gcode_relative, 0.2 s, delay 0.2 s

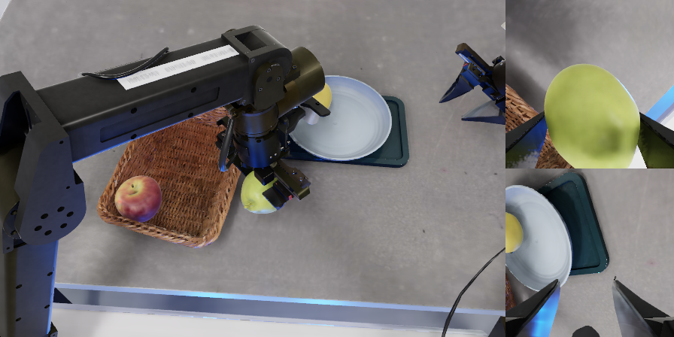R 404 -297 134, 18 46 -87, -36 -79 -49, 44. L 247 4 116, -6 -9 -99, -76 -64 11, 68. Camera -109 2 720, 54 3 -84, 5 -100 0

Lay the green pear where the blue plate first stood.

T1 G91 G1 X0.0 Y0.0 Z0.0 A0.0 B0.0 C0.0 S44.0
T2 G91 G1 X1.7 Y-27.3 Z-5.3 A0.0 B-0.2 C0.3 S48.1
